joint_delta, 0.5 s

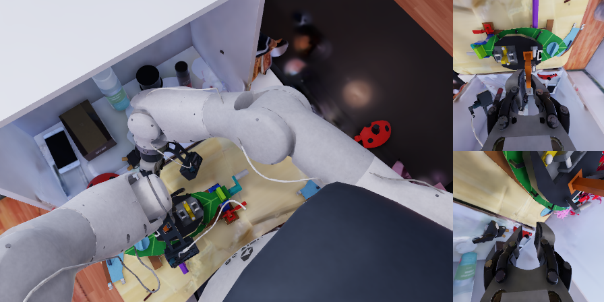R joints 2 -105 -69 -45 -102 16 -55, 426 74 170, -27 32 -91, -59 69 42, 23. L joints -38 -88 60 -115 84 -24 13, 310 106 252, 0 1 -100, 6 100 1, 10. Camera 131 39 1150, 25 -17 -95, -57 -82 0

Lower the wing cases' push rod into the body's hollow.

R500500500500500500500501 L524491506510500506484490
